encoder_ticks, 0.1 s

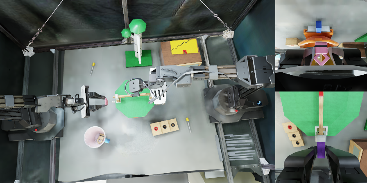R joints -8 3 4 0 85 -6, 44 -112 201, -1 -3 -100, 100 -1 -1, 16. L joints 16 -16 69 -148 18 -22, 49 143 104, 4 -82 -58, 100 3 1, 27. Camera -184 -12 1019, 28 -1 -96, -9 -100 -1
1963,2076,2091,2048,3010,1980,16,2226,1862,2838,369,2256,1797,27

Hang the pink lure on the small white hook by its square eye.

1963,2076,2091,2048,3010,1980,0,2214,1879,2824,320,2270,1838,0
